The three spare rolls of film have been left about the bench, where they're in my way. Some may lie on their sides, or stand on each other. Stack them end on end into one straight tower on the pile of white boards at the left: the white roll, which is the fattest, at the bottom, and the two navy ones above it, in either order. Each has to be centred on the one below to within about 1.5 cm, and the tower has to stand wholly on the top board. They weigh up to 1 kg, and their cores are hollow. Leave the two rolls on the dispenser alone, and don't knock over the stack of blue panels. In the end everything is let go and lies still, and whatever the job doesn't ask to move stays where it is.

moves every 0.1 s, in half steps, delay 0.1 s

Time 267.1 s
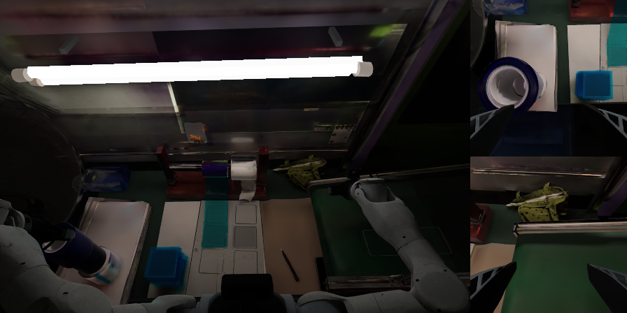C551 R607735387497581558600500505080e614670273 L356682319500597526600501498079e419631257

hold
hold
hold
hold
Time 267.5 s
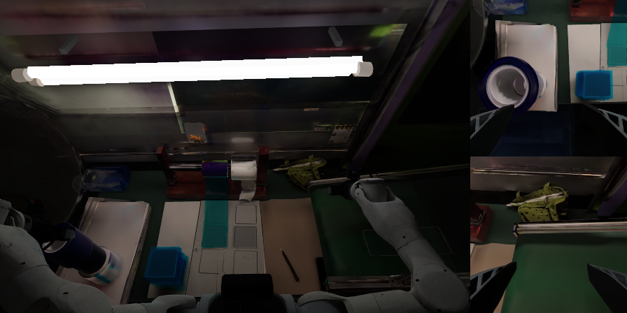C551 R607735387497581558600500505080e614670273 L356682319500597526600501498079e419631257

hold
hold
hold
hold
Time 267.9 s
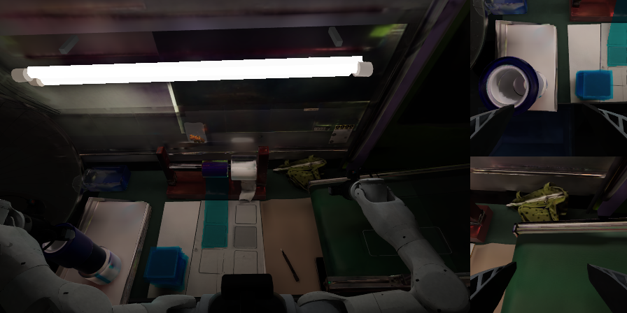C551 R607735387497581558600500505080e614670273 L356682319500597526600501498079e419631257

hold
hold
hold
hold
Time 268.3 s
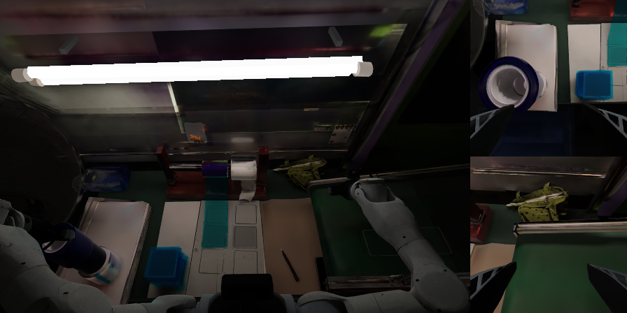C551 R607735387497581558600500505080e614670273 L356682319500597526600501498079e419631257

done
